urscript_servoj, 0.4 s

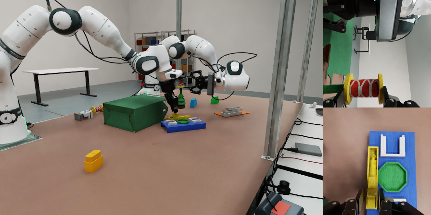R joints 52 44 0 -86 0 147 -3, 483 101 91, 17 24 -96, 81 -58 0, 29. L joints -12 65 8 -55 -56 40 49, 454 253 224, -92 -40 0, 0 0 100, 60. Camera 1120 -907 397, -57 79 -24, 81 58 0
servoj([0.9081, 0.7710, -0.0015, -1.4937, 0.0069, 2.5624, -0.0525]) # right
rq_move(172) # right
servoj([-0.2168, 1.1335, 0.1319, -0.9541, -0.9771, 0.7000, 0.8618]) # left
rq_move(84) # left

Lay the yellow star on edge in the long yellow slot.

servoj([0.7698, 0.5722, 0.0953, -1.6759, 0.0926, 2.6026, -0.2782]) # right
rq_move(127) # right
rq_move(198) # left
